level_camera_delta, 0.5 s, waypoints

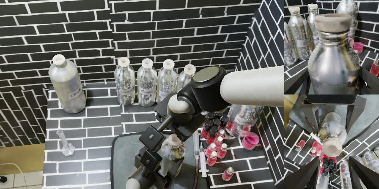R 85 666 341, 2 100 0, -70 1 71, 44. L 80 768 330, 71 7 70, 70 0 -71, 65. Camera 904, 0 83 56, 100 0 0

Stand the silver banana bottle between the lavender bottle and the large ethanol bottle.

R488461521499499501501 L460484522500479500488
